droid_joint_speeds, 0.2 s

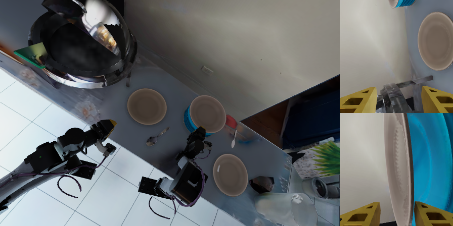R joints -21 89 20 58 -2 90, 370 -366 130, 93 -32 -18, -17 6 -98, 29. L joints -38 27 41 -33 -1 90, 185 90 280, 76 -57 -31, -25 19 -95, 40. Camera -4 0 988, 42 -17 -89, 23 -93 28

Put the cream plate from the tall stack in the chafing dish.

[-0.01, -0.02, 0.18, -0.28, 0.00, -0.02, 0.68, 0.00, 0.00, 0.00, 0.00, 0.00, 0.00, 0.57]
